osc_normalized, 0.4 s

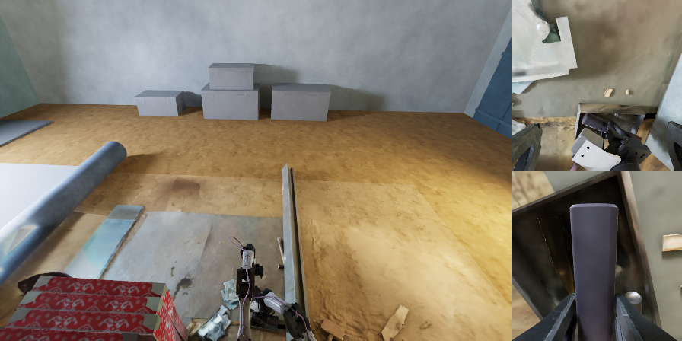R 276 211 47, -1 2 -100, 98 -20 -1, 27. L 421 318 203, 1 -19 -98, 34 -92 18, 89. Camera -512 7 1625, 81 26 -53, 30 -95 0

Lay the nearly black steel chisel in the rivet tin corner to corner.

[0.009, 0.016, -0.043, 0.116, -0.028, -0.006, 0.99, 0.000, 0.000, 0.000, 0.000, 0.000, 0.000, -1.00]
